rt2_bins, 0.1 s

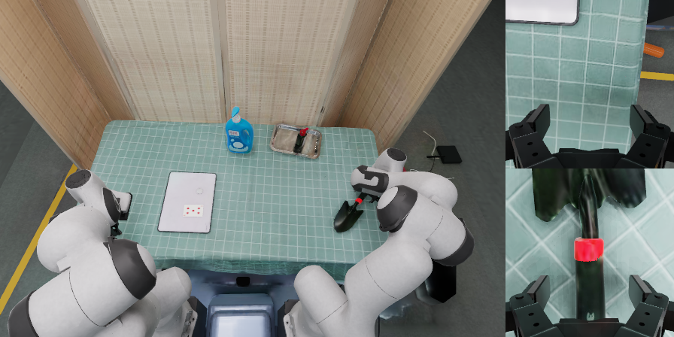R 514 -535 32, 0 1 -100, 66 75 0, 72. L 293 463 160, -1 0 -100, -100 -4 1, 72. Camera -86 -21 1189, 53 0 -85, 3 -100 2

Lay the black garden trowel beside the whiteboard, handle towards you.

0 128 128 128 128 128 127 160 128 128 128 128 128 128 39
